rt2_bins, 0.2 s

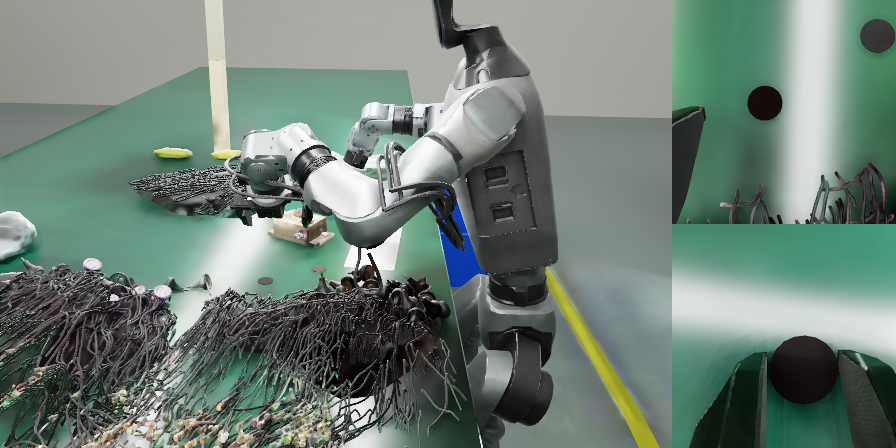R 283 -302 12, 38 10 -92, 23 -97 -1, 25. L 295 62 117, 7 -61 -79, -99 -12 0, 82. Camera 32 901 468, 19 -91 -37, -98 -20 0

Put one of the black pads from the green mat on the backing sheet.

0 108 130 138 128 129 128 194 128 128 128 128 128 128 0
